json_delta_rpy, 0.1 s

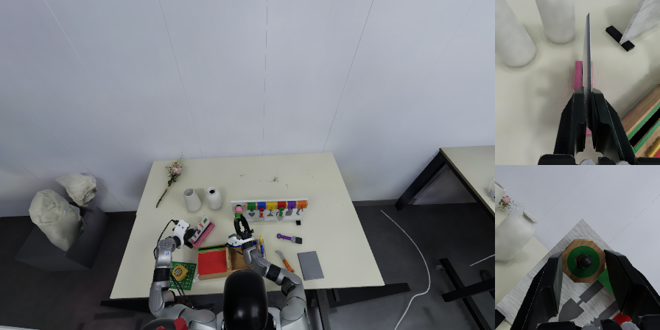R 403 32 178, 91 29 29, 0 -70 71, 37. L 385 243 116, 67 -47 -58, -57 -82 1, 4. Camera -54 -19 1076, 65 0 -76, -4 -100 -3

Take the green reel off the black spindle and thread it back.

{"right": {"grip": 0.00}, "left": {"position": {"x": 0.1, "y": -0.5, "z": -1.5}, "grip": 0.00}}
